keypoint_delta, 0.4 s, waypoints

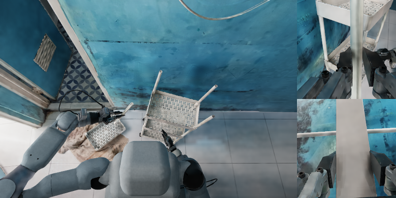R 123 1255 234, -50 1 87, 9 -99 6, 44. L -134 941 277, 88 40 25, 31 -9 -95, 15. Camera 1574, 1 93 37, 100 -1 0

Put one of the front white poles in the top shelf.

R500500500504456502497543497 L462614490461559516466557487
